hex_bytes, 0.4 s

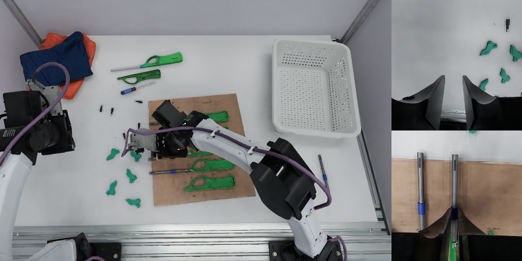R -68 840 277, -46 89 -6, -14 0 99, 9. L -339 718 264, -6 88 48, 99 0 13, 21. Camera 870, 1 92 39, 100 -1 0

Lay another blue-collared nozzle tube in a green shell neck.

7F87FE802800800800FFF800800800800800800C7D
